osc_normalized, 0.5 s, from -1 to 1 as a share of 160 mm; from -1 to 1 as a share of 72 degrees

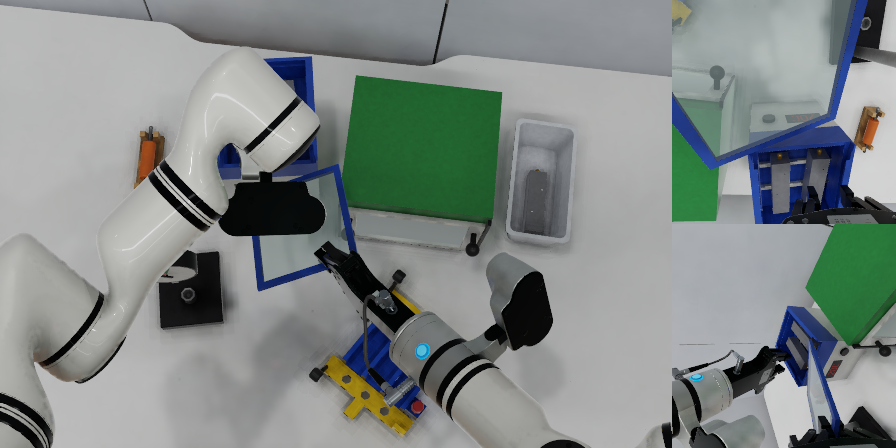R 345 39 221, 61 65 -46, -29 -35 -89, 4. L 500 150 176, 39 19 -90, -20 97 12, 26. Camera 115 3 1025, 31 4 -95, 12 -99 0

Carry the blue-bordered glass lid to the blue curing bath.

[0.054, 0.235, -0.376, 0.222, -0.221, -0.103, 1.00, 0.000, 0.000, 0.000, 0.000, 0.000, 0.000, 0.09]
